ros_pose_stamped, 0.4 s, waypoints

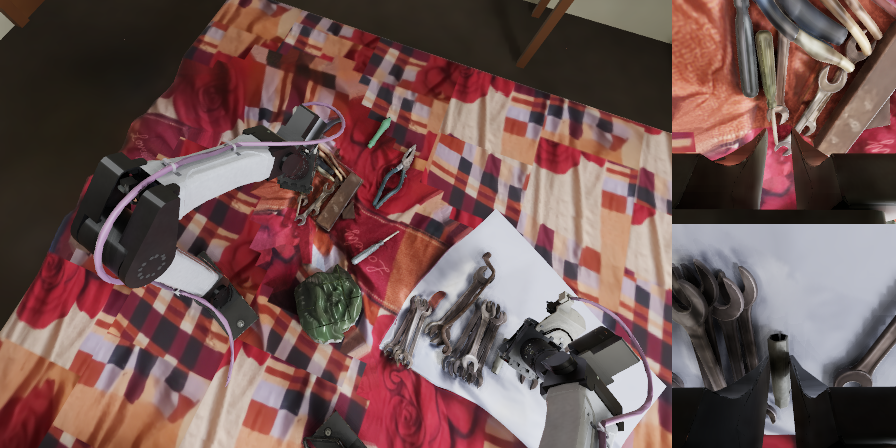R 390 -295 29, 33 10 -94, 21 -98 -3, 18. L 312 290 55, 31 16 -94, 55 -84 3, 22. Camera 155 4 756, 21 22 -95, 73 -68 0
right_pose: {position: {x: 0.3904, y: -0.2949, z: 0.0289}, orientation: {x: -0.980, y: -0.103, z: -0.170, w: 0.032}}
right_gripper: {position: 0.0176}
left_pose: {position: {x: 0.3117, y: 0.2900, z: 0.0554}, orientation: {x: -0.942, y: -0.284, z: -0.175, w: 0.034}}
left_gripper: {position: 0.0218}

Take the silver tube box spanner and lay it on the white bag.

right_pose: {position: {x: 0.3878, y: -0.2999, z: 0.0236}, orientation: {x: -0.981, y: -0.100, z: -0.163, w: 0.020}}
right_gripper: {position: 0.0000}
left_pose: {position: {x: 0.3027, y: 0.2937, z: 0.0458}, orientation: {x: -0.944, y: -0.286, z: -0.158, w: 0.048}}
